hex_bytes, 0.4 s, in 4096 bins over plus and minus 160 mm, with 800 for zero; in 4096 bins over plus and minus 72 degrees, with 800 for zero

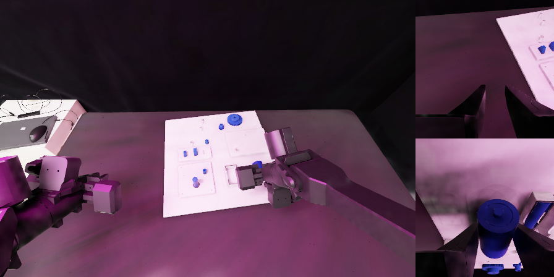R 154 510 251, -8 87 48, -98 0 -17, 29. L -268 387 181, 10 64 76, 99 0 -14, 20. Camera 548, -2 80 60, 100 3 0

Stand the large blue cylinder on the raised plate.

6BF7FE8037B7774B34BF8800800800800800800C13
